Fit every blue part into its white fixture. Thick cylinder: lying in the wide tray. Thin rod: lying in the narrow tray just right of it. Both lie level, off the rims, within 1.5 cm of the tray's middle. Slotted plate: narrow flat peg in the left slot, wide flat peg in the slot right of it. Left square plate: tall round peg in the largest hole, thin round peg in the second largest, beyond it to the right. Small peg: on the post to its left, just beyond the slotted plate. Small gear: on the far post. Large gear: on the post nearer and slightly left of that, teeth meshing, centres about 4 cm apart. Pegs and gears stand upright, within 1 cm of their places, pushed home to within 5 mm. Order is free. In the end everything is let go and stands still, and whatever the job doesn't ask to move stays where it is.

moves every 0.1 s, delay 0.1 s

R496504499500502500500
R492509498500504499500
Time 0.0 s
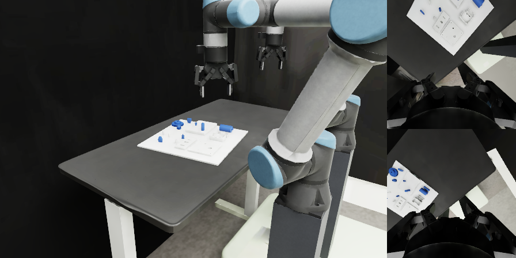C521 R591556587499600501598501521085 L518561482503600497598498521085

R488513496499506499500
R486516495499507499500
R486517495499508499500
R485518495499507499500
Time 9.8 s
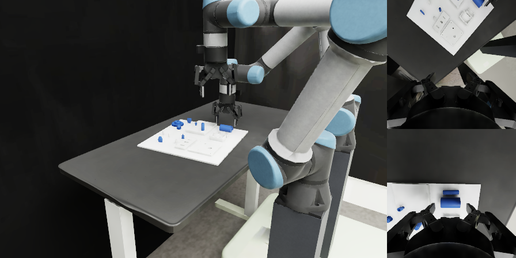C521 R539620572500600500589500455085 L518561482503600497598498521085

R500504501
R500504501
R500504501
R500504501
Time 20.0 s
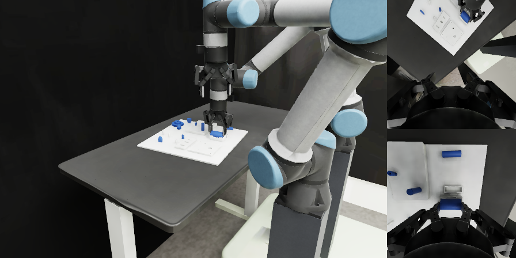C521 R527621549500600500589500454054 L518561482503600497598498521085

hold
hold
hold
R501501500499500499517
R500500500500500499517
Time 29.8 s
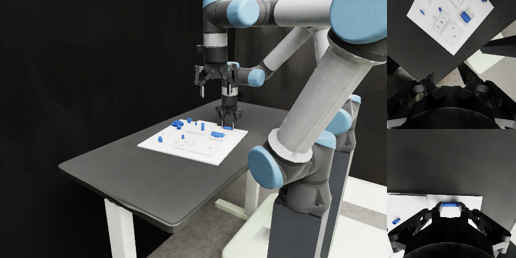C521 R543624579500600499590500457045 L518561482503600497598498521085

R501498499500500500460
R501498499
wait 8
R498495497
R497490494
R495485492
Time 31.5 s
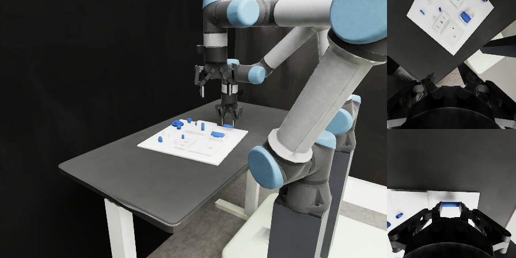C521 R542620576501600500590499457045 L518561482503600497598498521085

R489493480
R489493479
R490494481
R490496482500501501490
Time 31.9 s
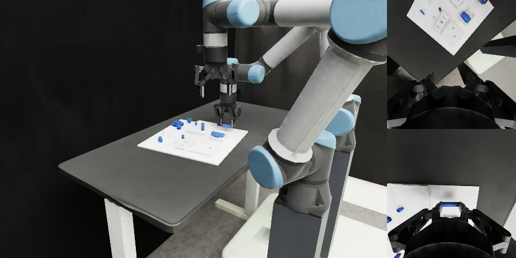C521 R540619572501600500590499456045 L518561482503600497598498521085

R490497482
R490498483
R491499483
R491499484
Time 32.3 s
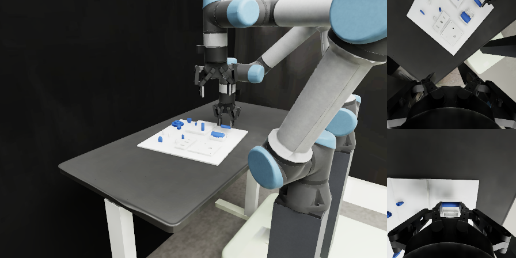C521 R539618568500600500590500455045 L518561482503600497598498521085

R492500485
R492500487
R493501488
R493501489
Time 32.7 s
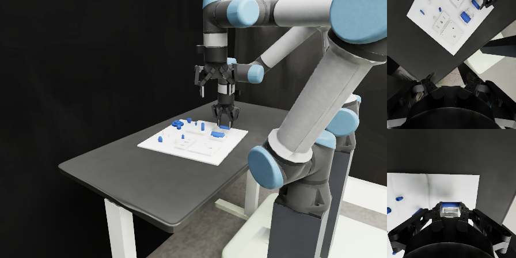C521 R537618565500600500589500455045 L518561482503600497598498521085

R494501491
R495502492499501500490
R495503493
R496503493
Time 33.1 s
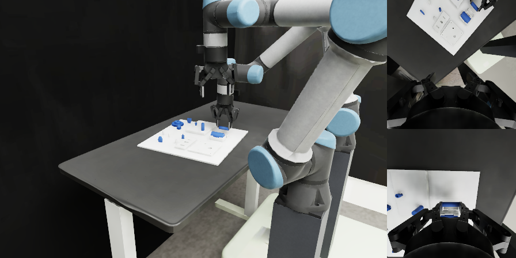C521 R536618562500600500589500455045 L518561482503600497598498521085

R496504494
R496503494
R496503494
R496503495
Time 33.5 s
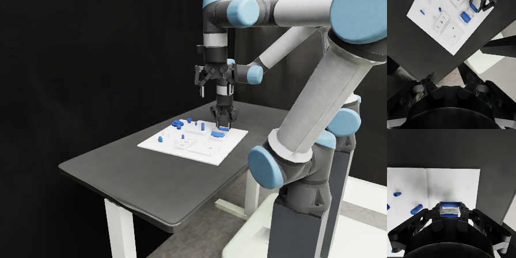C521 R535619561500600500589500454045 L518561482503600497598498521085

R496503495
R496503496
R496503496
R496503496
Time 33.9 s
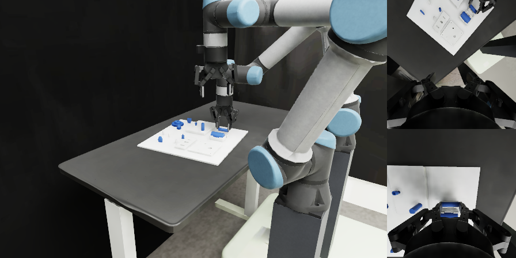C521 R535619560500600500589500454045 L518561482503600497598498521085

R496502496
R496502496
R496502496
R496502496
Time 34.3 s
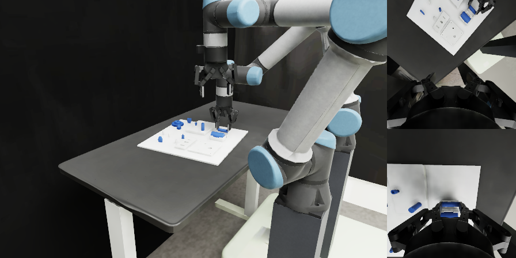C521 R534619559500600500589500454045 L518561482503600497598498521085

R496503496500501500490
R496503496
R497502497
R497502498
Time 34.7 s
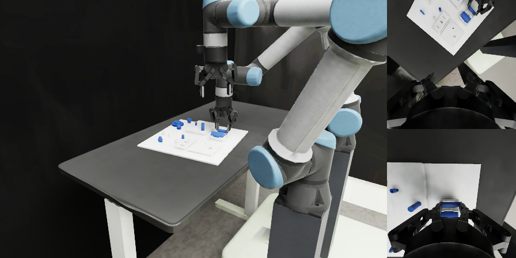C521 R534620558500600500589499454045 L518561482503600497598498521085

R497501499
R498501500
R498501500
R498501500
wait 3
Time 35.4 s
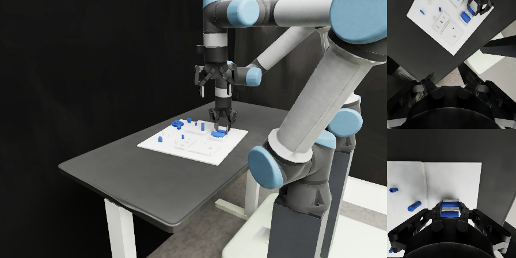C521 R533620558500600500589500454045 L518561482503600497598498521085

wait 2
R501500500
R502501500
R502502500
R502502500
R501503500
R501504500
R501504500
R501504500
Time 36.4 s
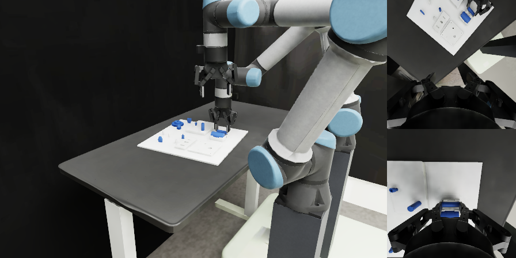C521 R533621558500600500589500454045 L518561482503600497598498521085

R502504500
R502505499
R502504499
R501504500
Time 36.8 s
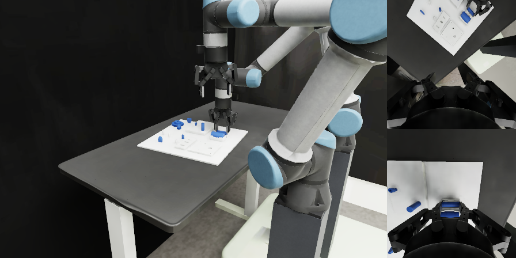C521 R533621558500600500589500454045 L518561482503600497598498521085

R501505500
R501505500
R501504500
R501503500
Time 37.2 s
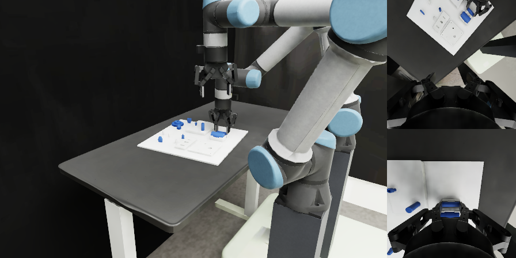C521 R533622558500600500589500454045 L518561482503600497598498521085

R501502500
R501502500
R501502500
hold
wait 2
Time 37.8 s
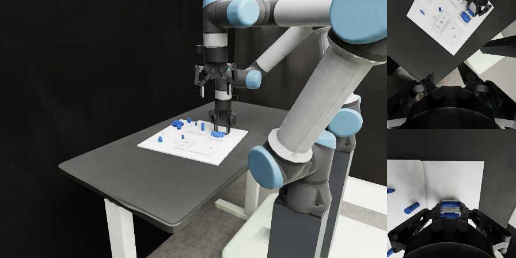C521 R533623558500600500589500454045 L518561482503600497598498521085

hold
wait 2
R500499500500500500515
R500499500500500500515
R500499500500500500515
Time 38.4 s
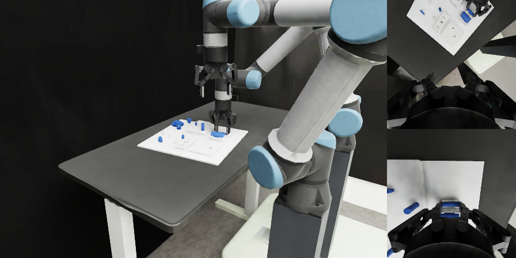C521 R533623558500600500589500454045 L518561482503600497598498521085

R500499500500500500515
R500499500500500500515
hold
hold
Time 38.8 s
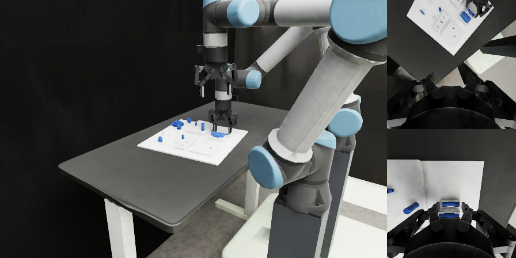C521 R534623558500600499589499454060 L518561482503600497598498521085

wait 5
R499494501500497500500
R498488501500493500500
R497483502500491500500
R497485501500491500500
R494485503500491500500
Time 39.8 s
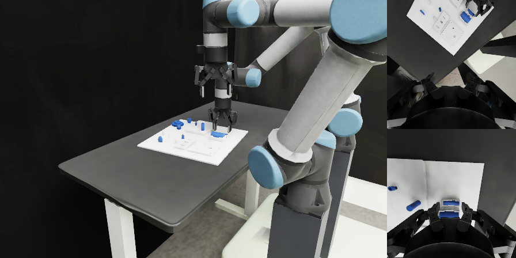C521 R533621558500600499591500457060 L518561482503600497598498521085

R490485505500491500500
R487485506500490500500
R485484507500490500500
R485485507500490500500
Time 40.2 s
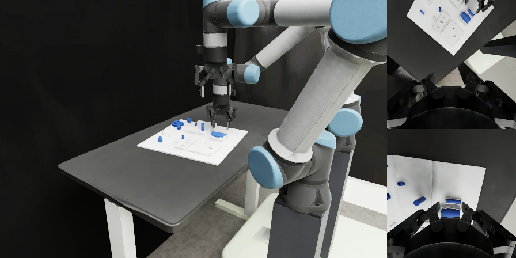C521 R531617559500600500594500465060 L518561482503600497598498521085

R484488508500490500500
R483491509500490500500
R482493510500491500500
R480494510500491500500
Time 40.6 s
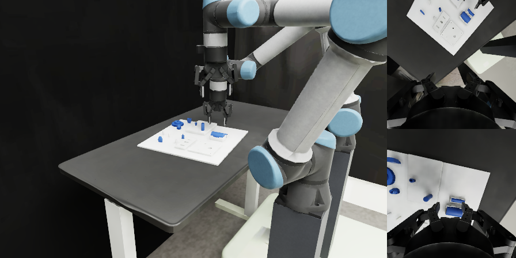C521 R527613561500600500596500473060 L518561482503600497598498521085

R480495510500491500500
R482496509500492499500
R483497509500492499500
R484499508500492499500
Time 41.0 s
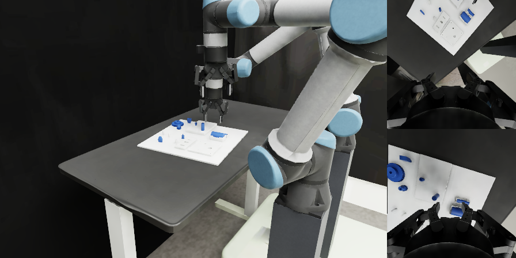C521 R522611563499600500598501480060 L518561482503600497598498521085

R485500508500492499500
R486501507500493499500
R487501507500493500500
R489502506500494500500
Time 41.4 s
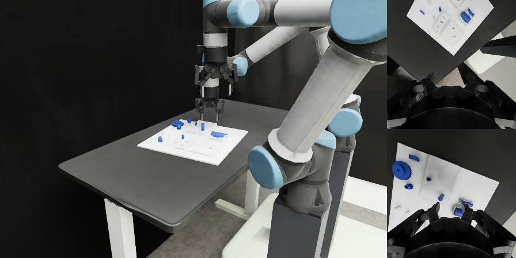C521 R518610565500600500599500486060 L518561482503600497598498521085

R490502505500495500500
R491502505500495499500
R492502504500496499500
R494503503500497499500
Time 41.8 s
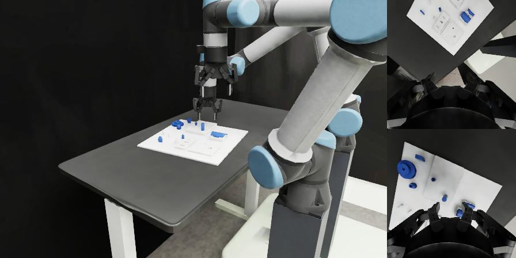C521 R516610567499600500600501491060 L518561482503600497598498521085

R495503503500496499500
R495504503500496499500
R495505503500496499500
R495505502500496499500
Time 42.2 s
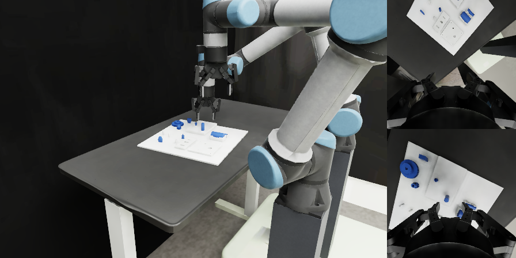C521 R514610568500600500600500494060 L518561482503600497598498521085

R496505502500496500500
R496505502500496500500
R497505502500496500500
R496505502500497500500
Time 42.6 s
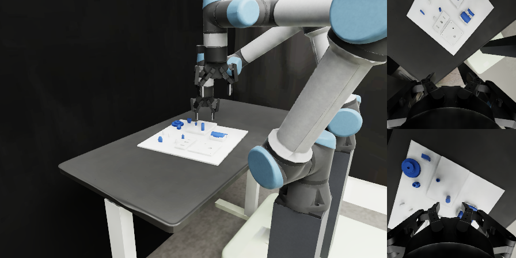C521 R513611568500600500600500498060 L518561482503600497598498521085

R496505502500497499500
R496505502
R496504502500497499500
R497504502500497499500
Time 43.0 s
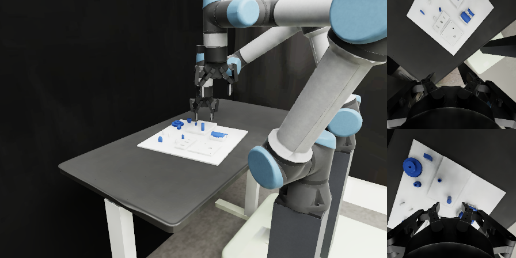C521 R512611569500600500600500500060 L518561482503600497598498521085

R497504501500497500500
R497505501500497500500
R497505501500497500500
R497505501
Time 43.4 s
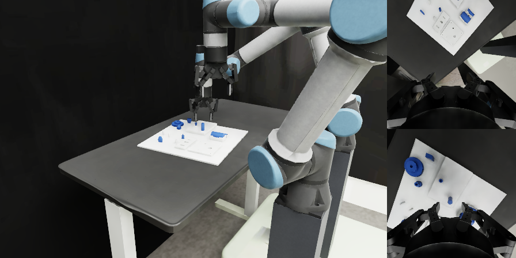C521 R512611569500600500600500502060 L518561482503600497598498521085

R498504501
R498504501
R499503501
R499503500
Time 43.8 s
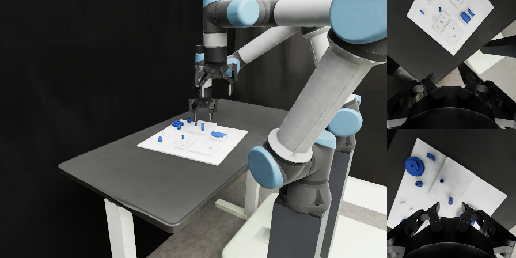C521 R511612569500600500600500504060 L518561482503600497598498521085

R499503500
hold
hold
hold
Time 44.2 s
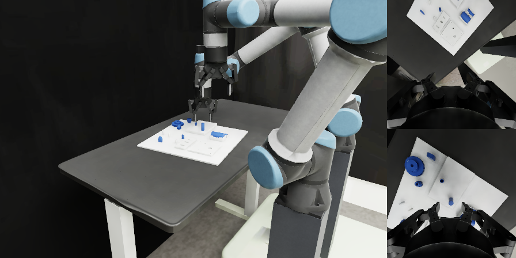C521 R511612569500600500600500504060 L518561482503600497598498521085

hold
hold
hold
R501501500500499500477
R501503500500499500477
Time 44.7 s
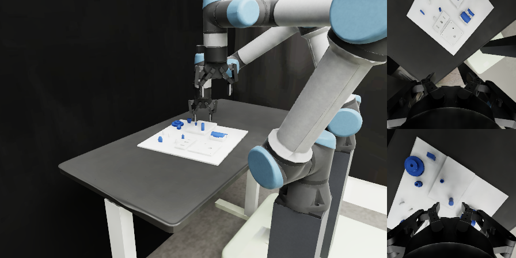C521 R511613569500600500600500504060 L518561482503600497598498521085

R501505500500499500477
R501507500
R501508500500500500488
R502508500
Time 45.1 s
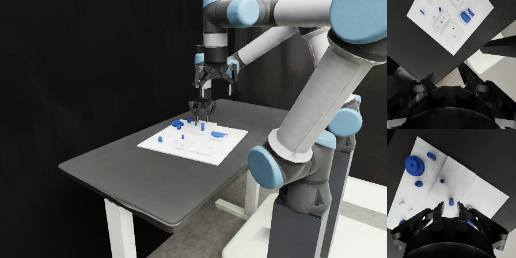C521 R511613569500600500600500505037 L518561482503600497598498521085

R502507500
R502507500
R502506500
R502506500
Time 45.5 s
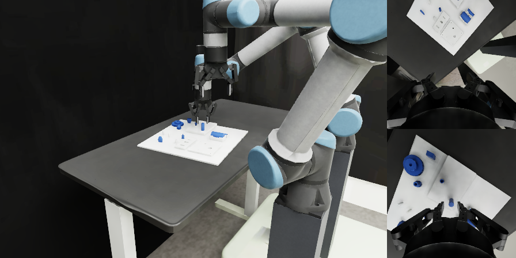C521 R511615569499600500600501505037 L518561482503600497598498521085

R502506500
R502506500
R502506500
R501506500
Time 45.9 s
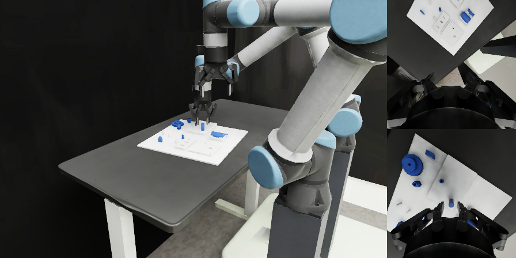C521 R511616569499600500600501505037 L518561482503600497598498521085

R501506500
R501506500
R502506500
R502506500
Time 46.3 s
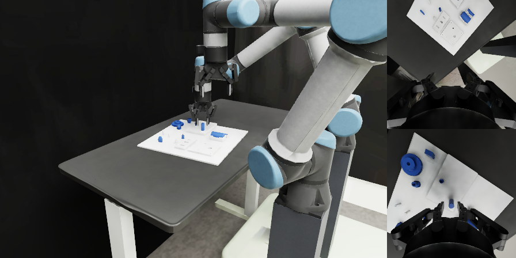C521 R511617569499600500600501505037 L518561482503600497598498521085

R502505500
R502504500
R502503500
R502502500
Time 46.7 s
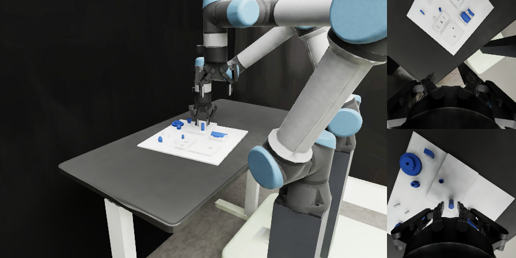C521 R511618569499600500600501505037 L518561482503600497598498521085

R502502500
hold
hold
hold
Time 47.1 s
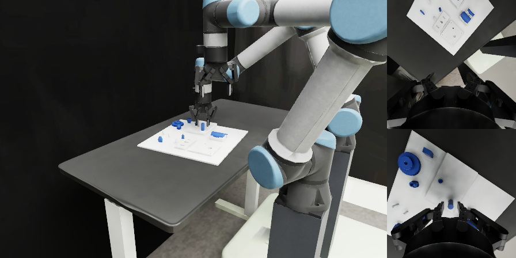C521 R511618569500600500600500504037 L518561482503600497598498521085

hold
hold
R499499500500500500462
R499499500500500500462
R499499500500500500462
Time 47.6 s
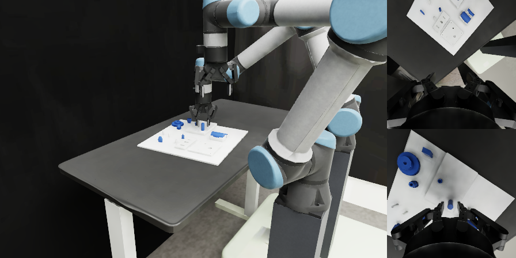C521 R511618569500600500600500504037 L518561482503600497598498521085

hold
R499499500500500500473
R500500500500500500486
R500500499500500500486
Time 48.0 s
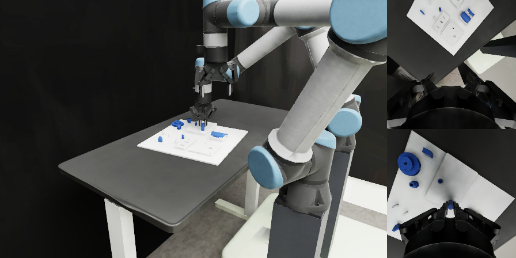C521 R511618569500600500600500504014 L518561482503600497598498521085

R500500499500500500486
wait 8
R500494500
R500488499
R500482499
R500477498
R500476498
R501478493
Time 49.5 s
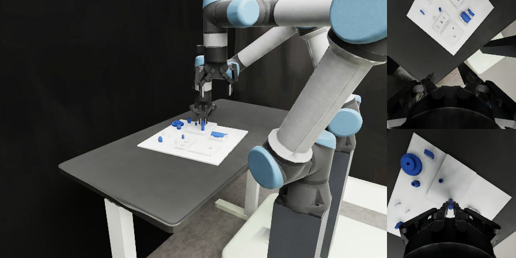C521 R511615569500600500600500504014 L518561482503600497598498521085

R501481489
R501483484
R501484482
R501485480
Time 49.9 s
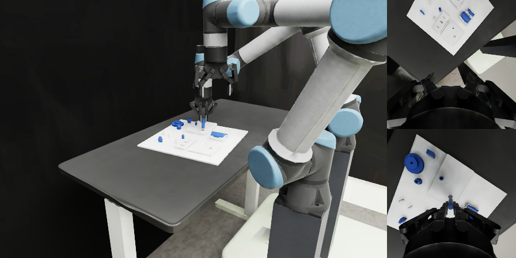C521 R512611566500600500600500504014 L518561482503600497598498521085

R502486479
R502486478
R502489483
R503492482500500499490
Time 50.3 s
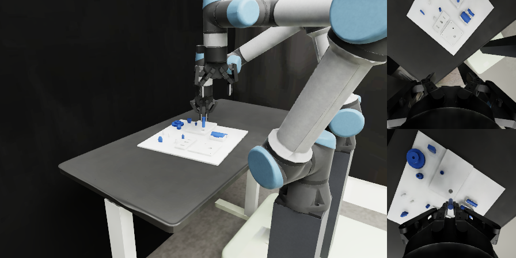C521 R512608562500600500600500504014 L518561482503600497598498521085

R503495481
R503496479
R503497478499500498490
R503498477
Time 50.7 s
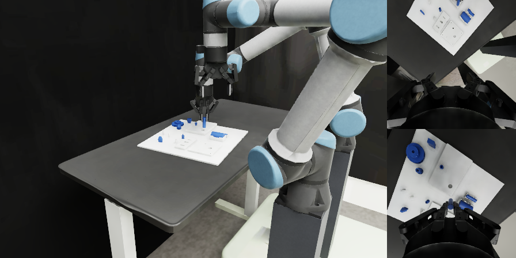C521 R512607556501600500600499504014 L518561482503600497598498521085

R504498476
R503498476
R503498478500500499490
R503499478
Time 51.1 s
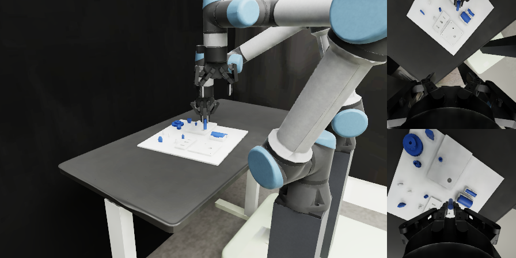C521 R513607551502600499600498504014 L518561482503600497598498521085

R503500478500500498490
R503501477
R503501477
R503502477500500498490
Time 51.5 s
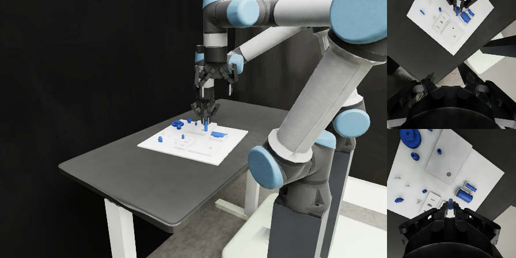C521 R514607545504600499600496504014 L518561482503600497598498521085

R503502476
R504503476
R503503479
R504505479500500498490
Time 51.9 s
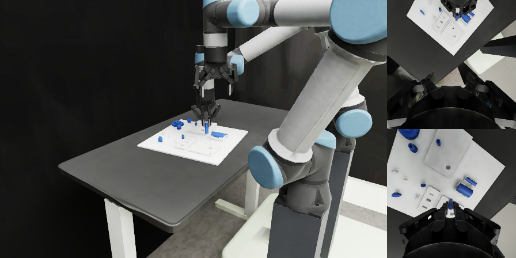C521 R514607540505600499600495504014 L518561482503600497598498521085

R503506479
R504507478499500498490
R504507478
R503507479499500498490
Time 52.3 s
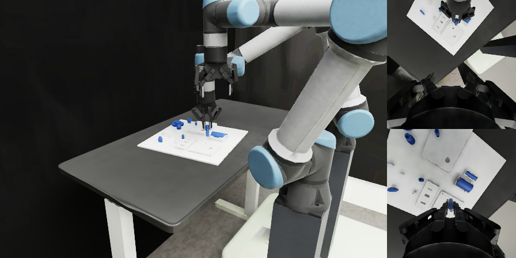C521 R515608535506600499600494504014 L518561482503600497598498521085

R503507480
R503507482
R503506484500500498490
R503506485
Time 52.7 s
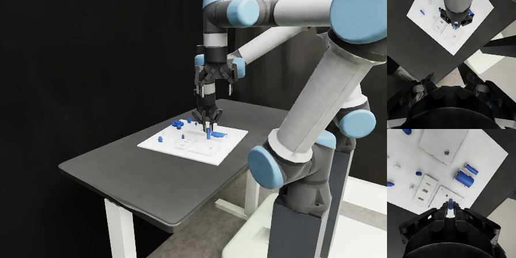C521 R515610530507600498600493505014 L518561482503600497598498521085

R502505488
R502505490
R501505491
R501505492
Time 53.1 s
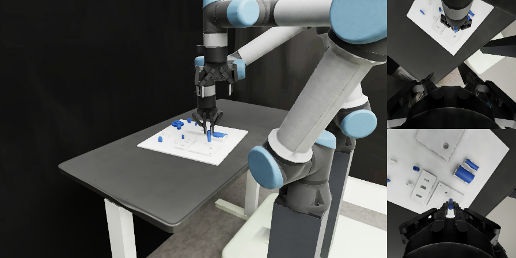C521 R516611527508600498600492505014 L518561482503600497598498521085

R501506493
R501506494
R501506494
R501505495
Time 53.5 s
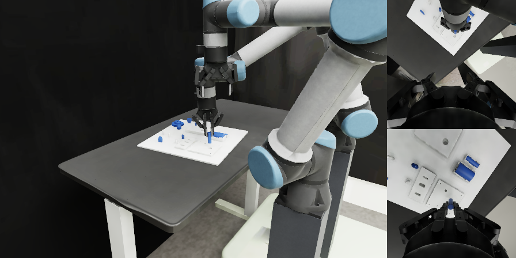C521 R516612525508600498600492505014 L518561482503600497598498521085

R500505495
R500504496
R500504496
R500504496
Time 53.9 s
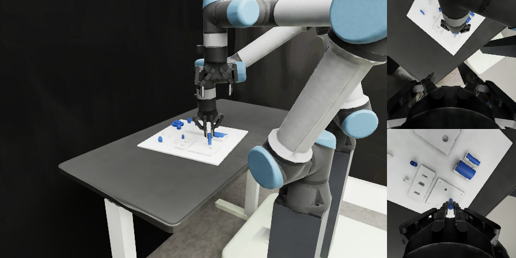C521 R516613524508600498600492505014 L518561482503600497598498521085

R500504496
R500503497
R501503497
R501503497
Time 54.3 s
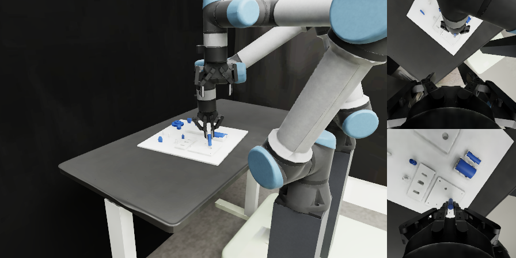C521 R516614523508600498600492505014 L518561482503600497598498521085

R501503497
R500504497
R500504497
R500504497
